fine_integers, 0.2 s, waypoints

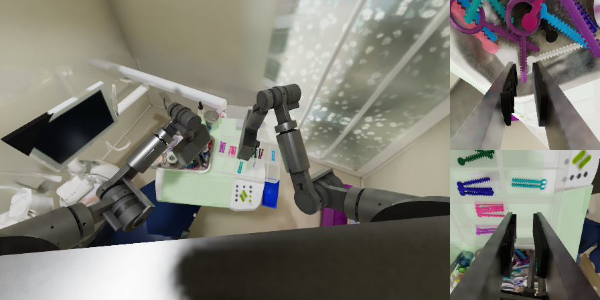R 478 -99 129, 5 17 -98, -96 27 0, 15. L 494 70 36, -15 -19 -97, 76 -65 0, 13. Base. Head -5 58. Camera 64 -6 816, 53 -4 -85, -8 -100 -1
47841,-9853,12909,-18065,23937,1586,1487,49448,7034,3585,27389,12638,-3339,1338,0,0,0,-865,10113

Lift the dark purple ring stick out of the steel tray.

47833,-9873,12892,-18170,23850,1559,1558,49691,7311,2400,27268,12634,-3637,1315,0,0,0,-842,10087
